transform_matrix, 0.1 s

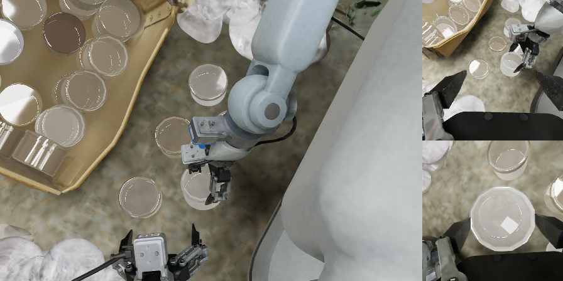R 209 88 112, 12 44 -89, 65 -72 -26, 92. L 214 204 313, 34 -56 -75, -82 -57 5, 100. Camera 130 189 1067, 11 -20 -97, -87 -49 0
right matrix: 0.754 0.646 0.119 0.209 0.545 -0.716 0.436 0.088 0.367 -0.263 -0.892 0.112; gripper: 0.092
left matrix: 0.462 -0.818 0.343 0.214 -0.599 -0.573 -0.560 0.204 0.654 0.054 -0.754 0.313; gripper: 0.100

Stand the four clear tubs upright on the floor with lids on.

right matrix: 0.693 0.696 0.188 0.199 0.628 -0.711 0.316 0.099 0.353 -0.100 -0.930 0.073; gripper: 0.072
left matrix: 0.488 -0.817 0.308 0.214 -0.671 -0.577 -0.466 0.214 0.558 0.021 -0.829 0.300; gripper: 0.101
